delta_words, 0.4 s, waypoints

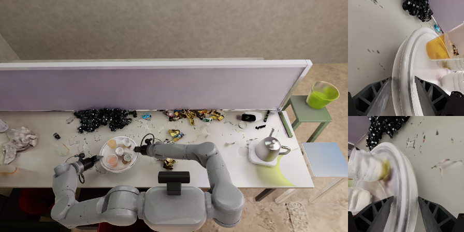R -274 1261 604, -71 63 30, 69 70 17, 35. L -498 1259 545, 48 63 61, 69 -70 19, 33. Camera 1333, -2 82 57, 100 2 0

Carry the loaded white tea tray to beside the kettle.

R left 2 up 4 tipleft 1 close 35 L right 2 up 3 away 2 tipaway 0 close 33
